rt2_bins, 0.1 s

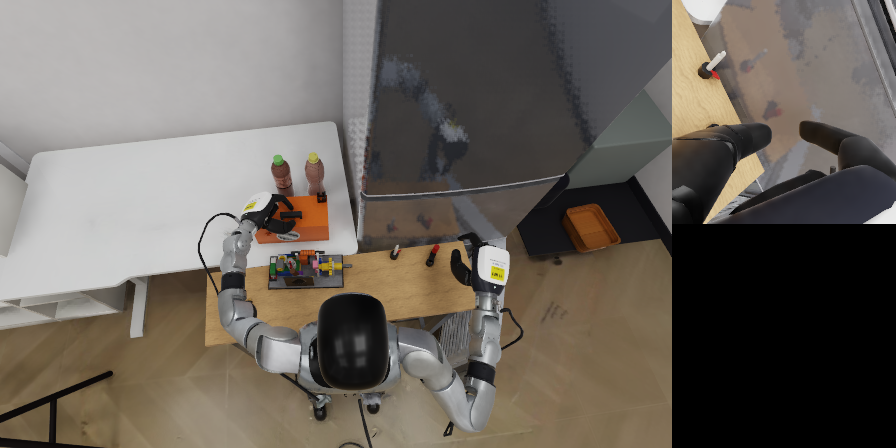R 283 -313 221, 77 38 -52, 64 -35 69, 25, tips -19 103 186, -19 141 195, -18 101 111, -37 101 107, -57 105 101. L 446 155 130, 16 -78 -61, 99 11 13, 36, tips 10 94 192, 12 147 196, 12 102 112, 31 108 109, 50 113 101. Camera -112 24 1120, 46 -1 -89, -3 -100 -1

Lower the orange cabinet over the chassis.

0 128 128 128 128 128 128 187 128 128 128 128 128 128 128 128 128 128 128 128 128 128 128 128 128 128 128 128 128 181 128 128 128 128 128 128 128 128 128 128 128 128 128 128 128
